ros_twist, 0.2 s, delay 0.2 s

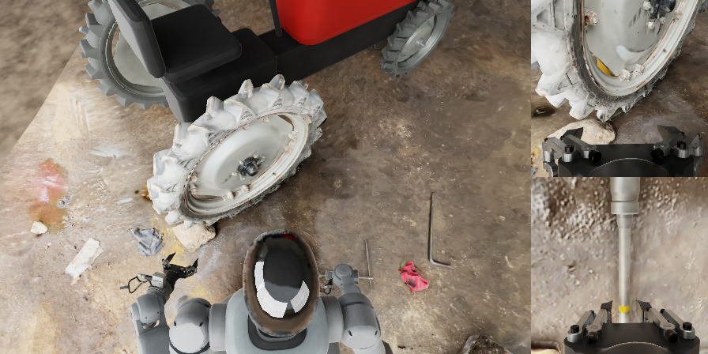R 280 -381 24, 22 -24 -95, 97 -7 24, 31. L 291 335 380, 77 -22 -60, -25 -97 3, 97. Camera -99 35 1645, 51 -2 -86, -2 -100 1

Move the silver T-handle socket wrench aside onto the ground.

right_twist: {linear: {x: 0.001, y: 0.003, z: 0.001}, angular: {x: 0.02, y: 0.02, z: 0.00}}
right_gripper: {position: 0.000}
left_twist: {linear: {x: 0.000, y: 0.000, z: 0.000}, angular: {x: 0.00, y: 0.00, z: 0.00}}
left_gripper: {position: 0.097}
